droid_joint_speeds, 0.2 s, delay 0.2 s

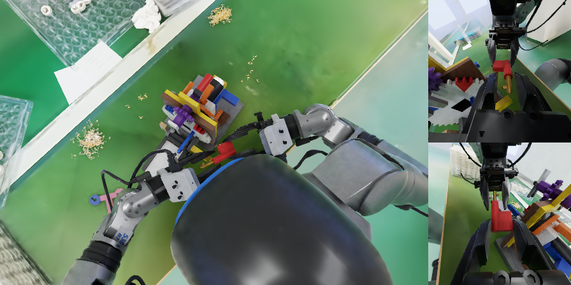R joints 23 -30 2 -14 9 -34 54, 148 -86 133, 43 88 -22, 88 -36 31, 30. L joints -54 55 -82 -6 -28 -29 -28, 155 -43 135, -23 -94 -26, -89 31 -33, 25. Camera 91 14 765, 14 -13 -98, -69 -72 0

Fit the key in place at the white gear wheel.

[0.00, 0.01, -0.01, 0.01, 0.00, -0.02, 0.00, 1.00, 0.00, 0.01, -0.01, -0.02, 0.00, 0.00, 0.02, 1.00]
